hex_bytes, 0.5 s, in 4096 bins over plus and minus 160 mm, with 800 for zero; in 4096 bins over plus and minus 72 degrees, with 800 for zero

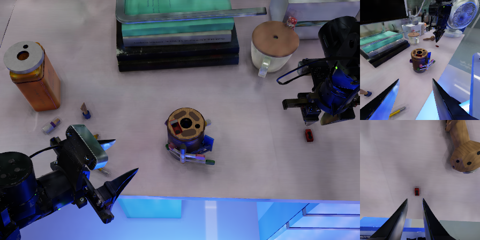R 267 628 335, -1 100 0, 100 1 7, 29. L -105 555 229, 73 34 59, 63 0 -78, 60. Camera 682, -1 88 48, 100 1 0

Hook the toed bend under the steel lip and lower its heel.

8048109467FF80580AA7D80080080080080080050A
